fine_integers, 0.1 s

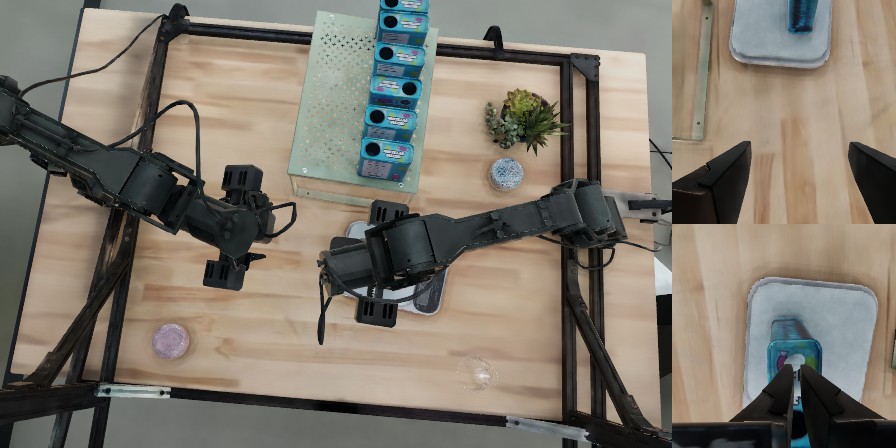R -125 -39 162, 4 13 -99, 100 -7 3, 4. L -97 144 192, -2 -49 -87, -100 6 -1, 53. Camera -238 21 1010, 21 1 -98, 8 -100 1
-12505,-3903,16189,-22373,-20925,-1808,370,-9708,14400,19243,18623,-19938,5064,5339

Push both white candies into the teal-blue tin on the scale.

-12302,-2960,15237,-22243,-20762,-2030,284,-9716,14382,19233,18625,-19942,5062,5444
